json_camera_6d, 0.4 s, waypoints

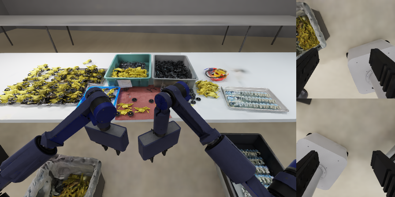R 39 230 563, -1 78 62, 87 -30 39, 51. L -147 211 579, 1 77 64, 94 22 -28, 51. Base. Camera 653, 0 -78 -63
{"right": {"position": [0.039, 0.230, 0.563], "rotation": [-0.495, -0.542, 0.679, 0.869, -0.303, 0.391], "gripper": 0.051}, "left": {"position": [-0.147, 0.211, 0.579], "rotation": [0.352, -0.599, 0.719, 0.936, 0.219, -0.276], "gripper": 0.051}, "base": [0.000, 0.000, 0.000]}

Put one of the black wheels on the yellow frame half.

{"right": {"position": [0.039, 0.230, 0.563], "rotation": [-0.495, -0.542, 0.679, 0.869, -0.302, 0.392], "gripper": 0.050}, "left": {"position": [-0.147, 0.211, 0.579], "rotation": [0.351, -0.600, 0.719, 0.936, 0.217, -0.276], "gripper": 0.050}, "base": [0.019, 0.001, 0.000]}
